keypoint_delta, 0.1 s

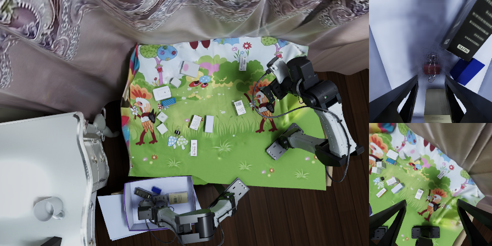R 324 962 238, -35 86 36, 72 0 69, 98. L -124 1357 -299, -9 100 -1, -10 0 100, 52. Camera 1288, 0 100 8, 100 0 0

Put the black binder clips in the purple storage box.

R500500500 L498453505490499494485499503
